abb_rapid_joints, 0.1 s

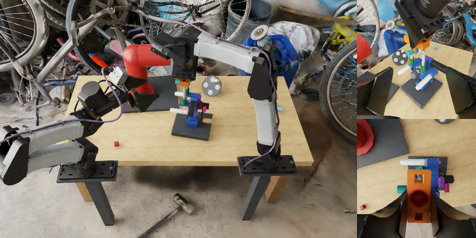R joints 60 108 109 -77 39 68, 261 -37 675, 63 -15 -76, -22 -97 0, 32. L joints -41 37 11 38 19 -4, 181 95 703, 48 -85 21, -87 -49 1, 86. Camera -578 26 1402, 66 -3 -75, -4 -100 0
T_ROB_R: MoveAbsJ [60.3,107.6,108.7,-77.5,39.0,68.3], vmax, fine, tool0;
T_ROB_R: g_MoveTo 32.0;
T_ROB_L: MoveAbsJ [-41.4,36.8,10.8,38.3,19.0,-4.4], vmax, fine, tool0;
T_ROB_L: g_MoveTo 85.9;

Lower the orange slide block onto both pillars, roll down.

T_ROB_R: g_MoveTo 0.0;
T_ROB_L: g_MoveTo 87.0;
